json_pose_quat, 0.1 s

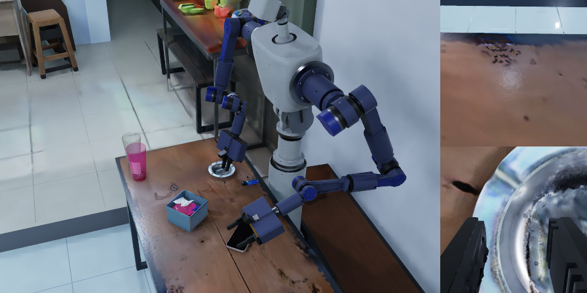R 212 -89 52, 32 12 -94, 25 -97 -3, 21. L 369 425 171, 92 0 -38, 0 -100 0, 82. Camera 804 1474 1305, -28 -78 -56, -94 34 0
{"right": {"position": [0.212, -0.089, 0.052], "rotation": [0.039, -0.977, -0.122, -0.168], "gripper": 0.021}, "left": {"position": [0.369, 0.425, 0.171], "rotation": [0.000, 0.832, 0.000, 0.555], "gripper": 0.082}}

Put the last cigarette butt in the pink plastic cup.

{"right": {"gripper": 0.020}, "left": {"rotation": [0.001, 0.832, 0.001, 0.555]}}
